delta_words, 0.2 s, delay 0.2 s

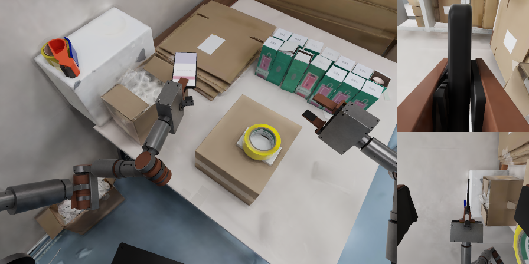R 335 579 411, -69 1 72, 1 100 0, 72. L -42 600 513, 32 3 95, 0 100 -3, 11. Camera 1678, 1 87 49, 100 -1 0

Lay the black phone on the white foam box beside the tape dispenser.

R right 21 up 9 away 5 ccw 1 open 1 L left 98 down 1 away 69 ccw 26 close 11
